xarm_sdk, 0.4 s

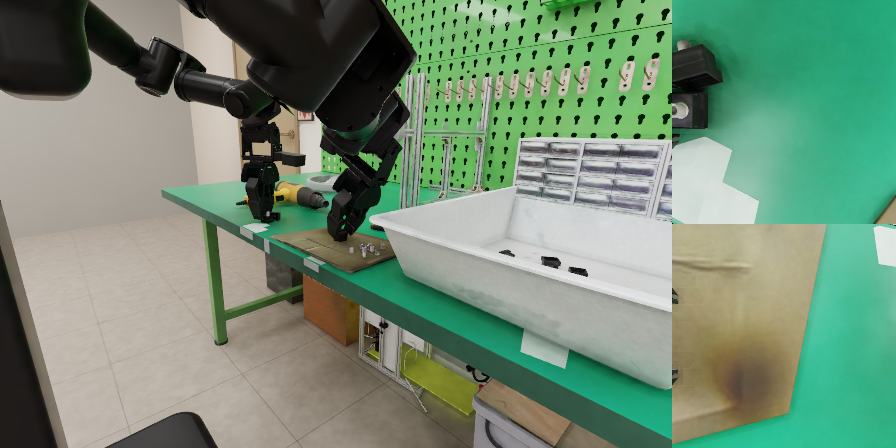R 469 -85 31, -2 46 -89, 100 4 -1, 41. L 416 197 22, -1 0 -100, -91 -42 0, 29. Camera -11 -660 255, 60 75 -27, 78 -63 0
right.set_servo_cartesian([468.6, -84.5, 30.9, -179.7, -27.2, 92.2])
right.set_gripper_position(322)
left.set_servo_cartesian([415.6, 196.9, 21.6, 179.7, 0.2, -65.2])
left.set_gripper_position(230)

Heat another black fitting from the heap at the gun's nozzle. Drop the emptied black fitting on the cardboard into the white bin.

right.set_servo_cartesian([468.4, -83.9, 30.0, -180.0, -27.0, 91.9])
right.set_gripper_position(0)
left.set_servo_cartesian([415.6, 196.6, 21.7, 179.8, 0.2, -65.2])
left.set_gripper_position(0)
